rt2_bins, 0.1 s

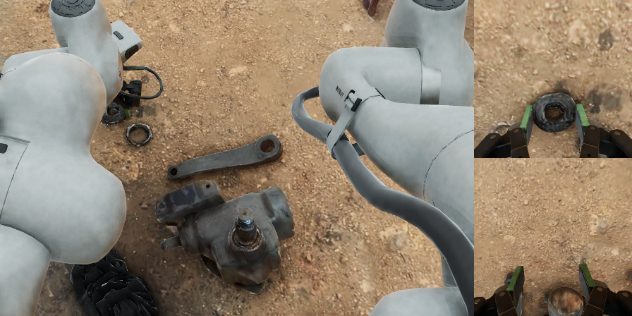R 608 -208 193, 2 -2 -100, -87 -48 -1, 72. L 678 302 12, 4 1 -100, 16 -99 0, 56. Camera 52 -56 1105, 46 8 -89, 17 -99 0

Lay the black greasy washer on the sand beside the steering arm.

0 128 128 128 128 128 128 53 128 128 132 128 128 128 212
